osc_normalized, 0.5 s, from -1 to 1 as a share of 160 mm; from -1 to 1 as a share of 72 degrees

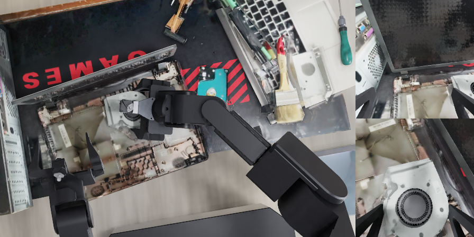R 497 79 36, 17 60 -78, 97 -23 3, 83. L 448 238 117, 94 3 -35, 2 -100 -2, 99. Camera 363 16 1505, 7 -1 -100, -17 -98 0

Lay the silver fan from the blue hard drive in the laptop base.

[0.002, 0.002, -0.073, 0.000, 0.000, 0.000, 0.16, 0.000, 0.000, 0.000, 0.000, 0.000, 0.000, -0.98]
